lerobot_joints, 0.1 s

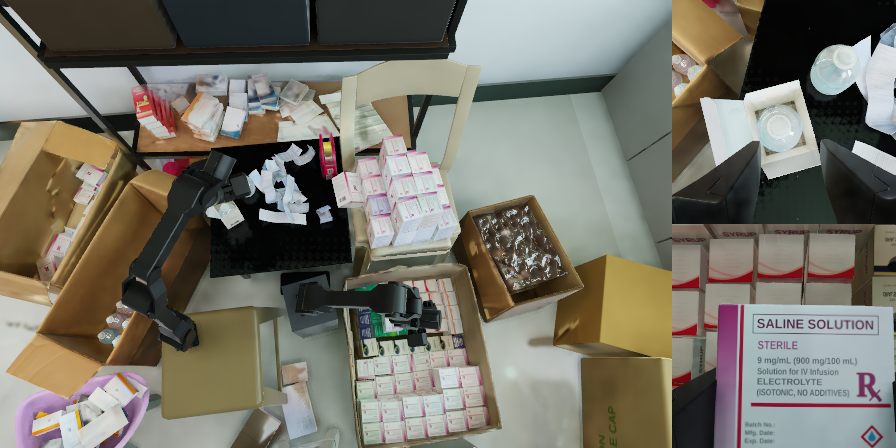R joints -113 138 47 23 -8 -12, -120 -524 220, -2 -39 -92, -99 15 -4, 60. L joints -42 100 105 -78 -18 -43, 315 -23 630, 41 5 -91, 8 -100 -2, 29. Camera -170 -222 1656, 30 -8 -95, -27 -96 0
{"right_j1.pos": -113.4, "right_j2.pos": 138.3, "right_j3.pos": 46.8, "right_j4.pos": 23.4, "right_j5.pos": -7.8, "right_j6.pos": -12.5, "right_grip.pos": 70, "left_j1.pos": -41.7, "left_j2.pos": 100.2, "left_j3.pos": 104.6, "left_j4.pos": -77.5, "left_j5.pos": -17.9, "left_j6.pos": -42.9, "left_grip.pos": 33}

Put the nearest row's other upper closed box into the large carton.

{"right_j1.pos": -114.0, "right_j2.pos": 140.8, "right_j3.pos": 46.3, "right_j4.pos": 26.2, "right_j5.pos": -7.9, "right_j6.pos": -12.6, "right_grip.pos": 66, "left_j1.pos": -41.7, "left_j2.pos": 100.2, "left_j3.pos": 104.6, "left_j4.pos": -77.5, "left_j5.pos": -17.9, "left_j6.pos": -42.9, "left_grip.pos": 33}
